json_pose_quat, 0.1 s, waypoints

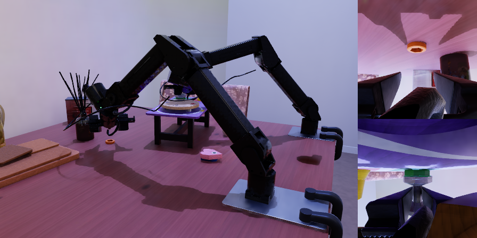R 483 -110 156, 69 -63 -37, 68 73 2, 16. L 582 212 54, 60 -56 -57, 68 73 1, 53. Camera -182 944 362, 52 -81 -25, -84 -54 0
{"right": {"position": [0.483, -0.110, 0.156], "rotation": [0.527, 0.310, 0.766, -0.198], "gripper": 0.016}, "left": {"position": [0.582, 0.212, 0.054], "rotation": [0.430, 0.327, 0.825, -0.166], "gripper": 0.053}}

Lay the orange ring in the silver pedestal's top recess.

{"right": {"position": [0.482, -0.116, 0.154], "rotation": [0.528, 0.308, 0.762, -0.213], "gripper": 0.000}, "left": {"position": [0.581, 0.212, 0.048], "rotation": [0.425, 0.323, 0.828, -0.172], "gripper": 0.054}}
